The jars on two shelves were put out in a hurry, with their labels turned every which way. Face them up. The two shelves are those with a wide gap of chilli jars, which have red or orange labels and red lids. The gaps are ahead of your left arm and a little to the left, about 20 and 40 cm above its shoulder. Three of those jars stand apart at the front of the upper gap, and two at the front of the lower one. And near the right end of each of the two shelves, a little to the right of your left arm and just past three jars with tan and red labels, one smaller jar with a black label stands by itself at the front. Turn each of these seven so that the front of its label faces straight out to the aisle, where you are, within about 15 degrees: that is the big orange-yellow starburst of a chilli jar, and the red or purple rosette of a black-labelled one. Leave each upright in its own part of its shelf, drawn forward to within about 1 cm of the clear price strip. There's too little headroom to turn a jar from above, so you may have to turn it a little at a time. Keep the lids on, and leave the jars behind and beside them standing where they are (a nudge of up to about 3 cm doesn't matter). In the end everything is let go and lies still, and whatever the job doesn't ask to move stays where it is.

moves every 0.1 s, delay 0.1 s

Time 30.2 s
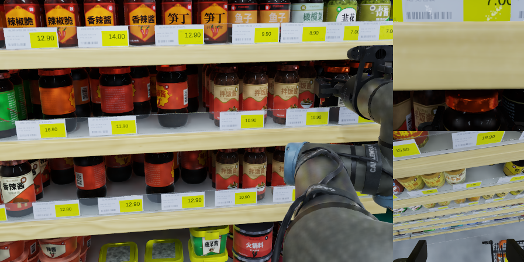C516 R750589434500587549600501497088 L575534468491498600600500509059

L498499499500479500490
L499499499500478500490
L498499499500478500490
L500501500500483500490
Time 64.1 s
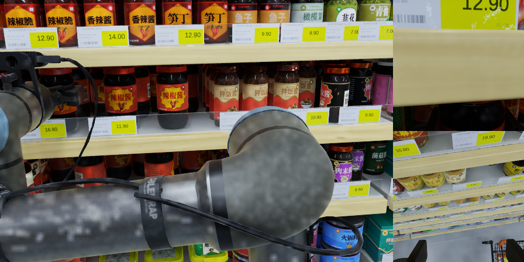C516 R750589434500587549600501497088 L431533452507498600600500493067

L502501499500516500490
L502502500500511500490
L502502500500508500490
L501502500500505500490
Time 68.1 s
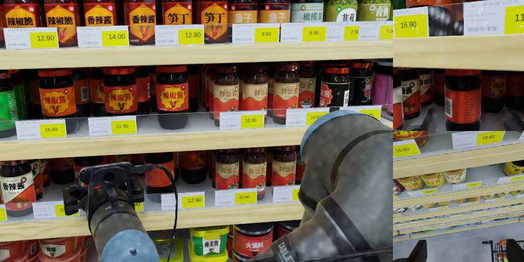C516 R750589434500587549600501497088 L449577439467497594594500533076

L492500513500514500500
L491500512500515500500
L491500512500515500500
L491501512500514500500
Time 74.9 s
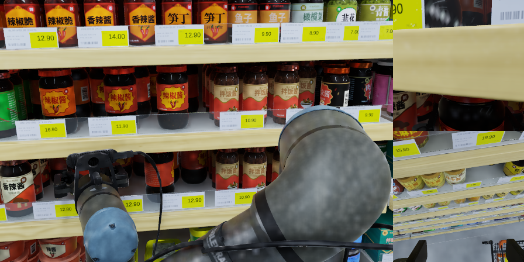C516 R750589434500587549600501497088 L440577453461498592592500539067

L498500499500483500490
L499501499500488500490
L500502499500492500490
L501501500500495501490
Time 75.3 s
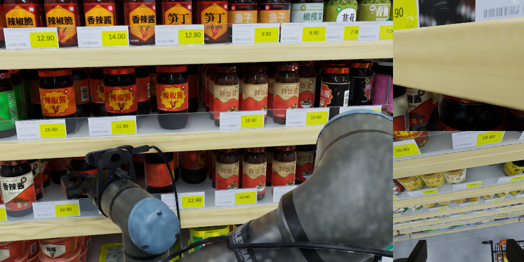C516 R750589434500587549600501497088 L439577453444498583583499556067

L501501499500497501514
L500501500500499500509
L500501500500499500509
hold
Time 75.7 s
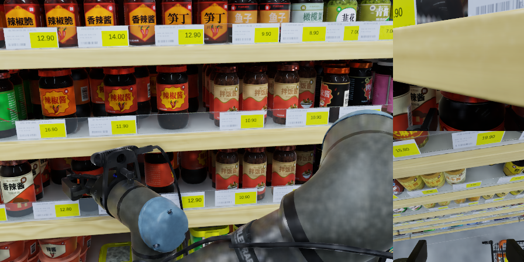C516 R750589434500587549600501497088 L439577452440498580580500560076

hold
hold
hold
L500500500500505500500
L501500501500510500500
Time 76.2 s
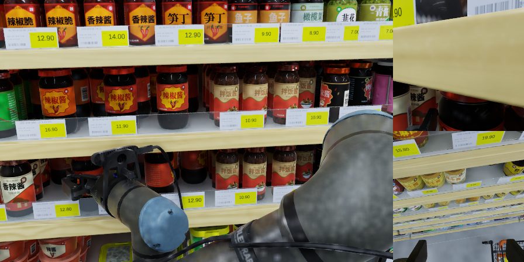C516 R750589434500587549600501497088 L439577453440498580580500560076

L501499501500517500500
L503499501500520500500
L502499500500523500500
L503500501500523500500
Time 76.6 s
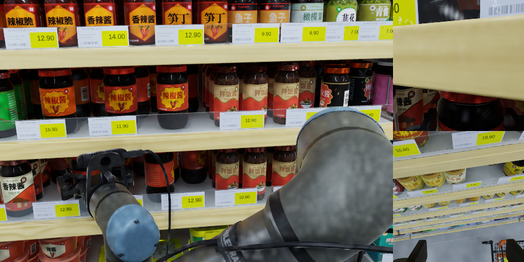C516 R750589434500587549600501497088 L440577453458498591591500542076

L502500501500523500500
L503500500500523500500
L502500499500523500500
L503500499500523500500
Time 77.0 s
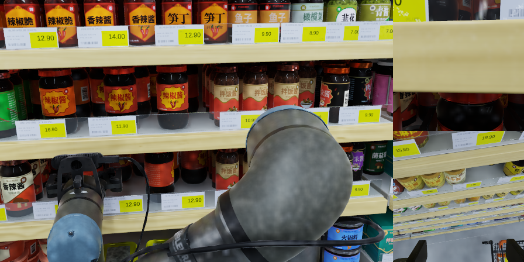C516 R750589434500587549600501497088 L441577454483498598598500517076

L502500499500522500500
L503500499500522500500
L502500499500523500500
L503501499500523500500
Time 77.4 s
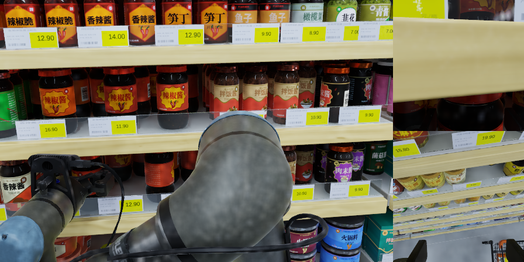C516 R750589434500587549600501497088 L442577453515498599599500485076

L503500499500520500500
L502500499500515500500
L501500500500509500477
L500501500500504499478
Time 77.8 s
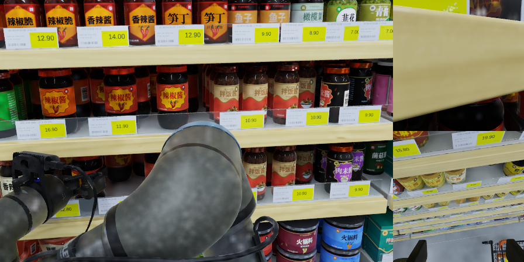C516 R750589434500587549600501497088 L443577453536498593593500464076

L500499500500496499478
L499496500500490500487
L498497501500483500486
L497497501500479500486
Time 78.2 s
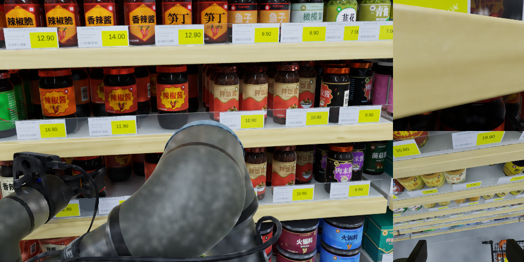C516 R750589434500587549600501497088 L443577453532497595595499468067

L497499500500477500490
L497499499500477501490
L497499499500477501490
L497499499500477500490
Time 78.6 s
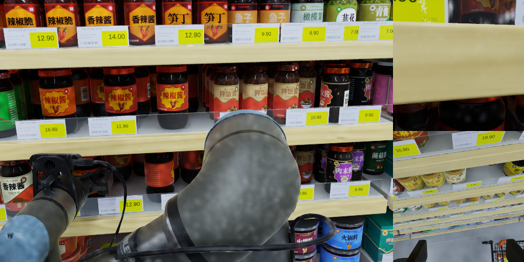C516 R750589434500587549600501497088 L441577453504498600600500496067

L498499500500477500490
L498499500500477500490
L498499499500477500490
L498498499500477500490
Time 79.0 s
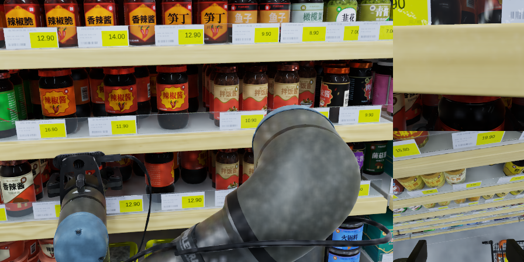C516 R750589434500587549600501497088 L440577453475498597597499525067

L498499498500477500490
L498499499500477501490
L499500498500483501490
L499501499500488501490
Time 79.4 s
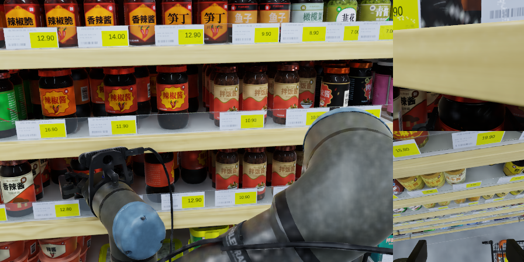C516 R750589434500587549600501497088 L439577453451498587587499549067

L500501499500492500490
L501500500500494500490
L501500499500497500514
L500500499500499500509
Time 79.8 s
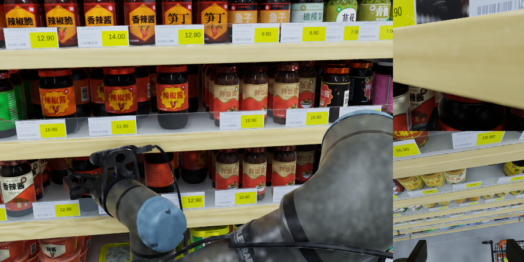C516 R750589434500587549600501497088 L439577453440498580580500560067

L500500499500499500509
hold
hold
hold
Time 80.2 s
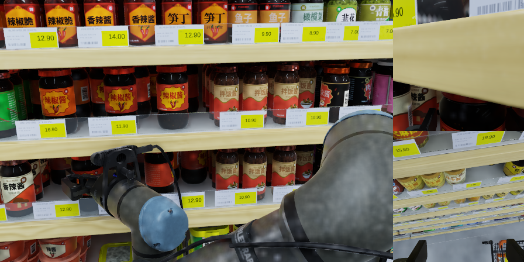C516 R750589434500587549600501497088 L439577452439498579580500561076

hold
L506500493
L511500485
L523500471
L530500463
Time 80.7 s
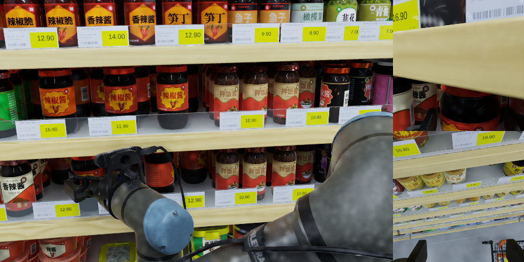C516 R750589434500587549600501497088 L442577449439498580580500561076

L541500463500502500500
L545500469500504500500
L551500483500506500500
L554500492500506501500
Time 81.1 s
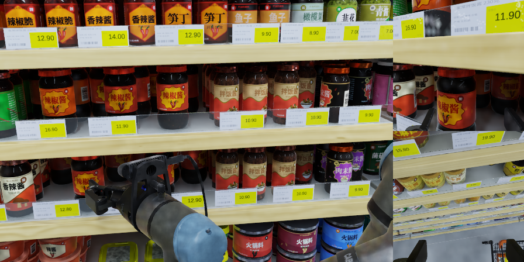C516 R750589434500587549600501497088 L457577438442498581581499558076

L556499503500507501500
L556500506500508500500
L549500508500508500500
L542500506500506500500
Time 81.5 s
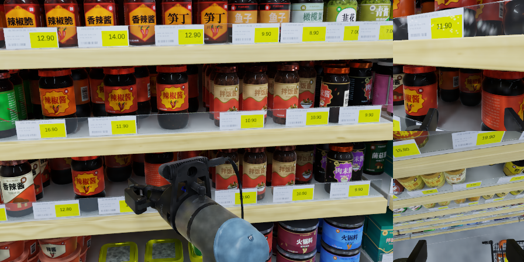C516 R750589434500587549600501497088 L474577438449498586586500552076

L528500504500504500500
L520500503
L509500501
L504500501
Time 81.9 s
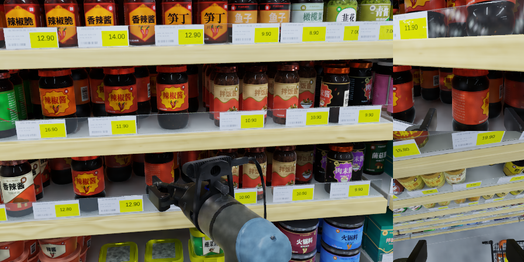C516 R750589434500587549600501497088 L487577441454498589589500546076

hold
hold
hold
hold
